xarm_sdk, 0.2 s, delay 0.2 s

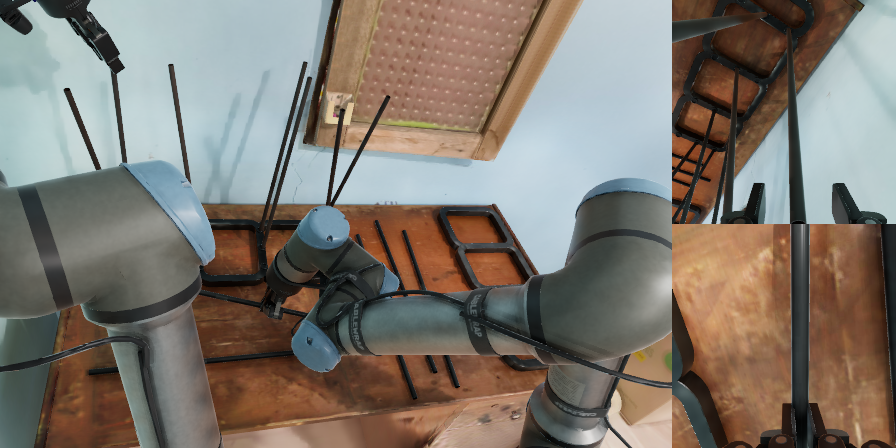R 473 51 74, 17 18 -97, -97 19 -14, 11. L 737 337 455, 23 -37 -90, 85 53 0, 46. Camera -110 198 920, 67 -28 -69, -20 -96 20
right.set_servo_cartesian([472.6, 51.3, 74.5, -172.0, 12.0, -99.3])
right.set_gripper_position(105)
left.set_servo_cartesian([737.0, 337.2, 455.1, 179.9, 25.8, 122.0])
left.set_gripper_position(449)

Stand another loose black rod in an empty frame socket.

right.set_servo_cartesian([477.6, 46.5, 96.5, -168.1, 19.9, -103.4])
right.set_gripper_position(3)
left.set_servo_cartesian([737.3, 337.3, 477.0, 179.8, 25.7, 121.9])
left.set_gripper_position(450)
